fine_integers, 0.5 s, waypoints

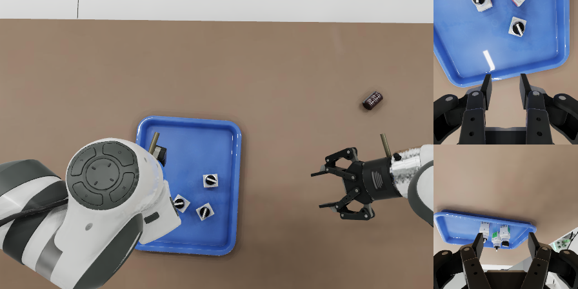R 470 -223 149, -13 63 -76, -98 -21 -1, 64. L 479 121 200, 1 2 -100, -95 31 0, 36. Camera 452 7 883, 16 -1 -99, 0 -100 1
47031,-22306,14917,-20248,16322,7350,6383,47897,12097,20028,-18397,25213,181,3613

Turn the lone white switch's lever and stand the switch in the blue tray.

47019,-22307,14945,-20247,16312,7329,6448,46795,12629,20565,-18315,25456,92,3633
